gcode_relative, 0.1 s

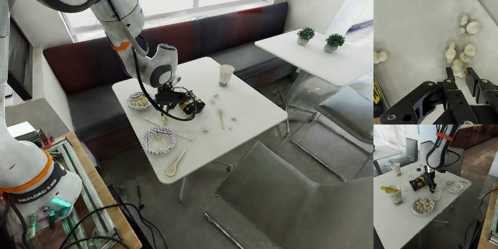R 512 111 18, -11 5 -99, -89 44 12, 23. Camera 176 -430 646, 44 49 -75, 75 -67 1

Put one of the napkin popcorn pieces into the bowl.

G91 G1 X-1.9 Y-0.6 Z1.0 A0.0 B0.0 C0.0 S22.3
